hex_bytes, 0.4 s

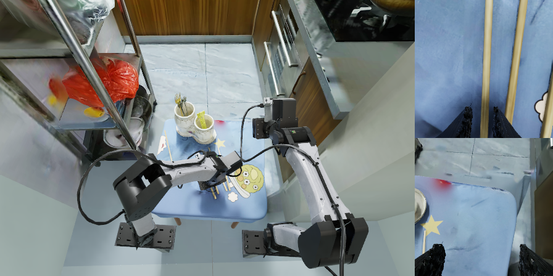R 215 646 458, -7 72 69, 99 0 11, 59. L 24 844 315, -8 97 23, 93 -1 37, 20. Camera 869, 2 85 52, 100 -2 0

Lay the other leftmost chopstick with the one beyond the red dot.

8008008008008008005CC7D67CB8828757E7823C7D
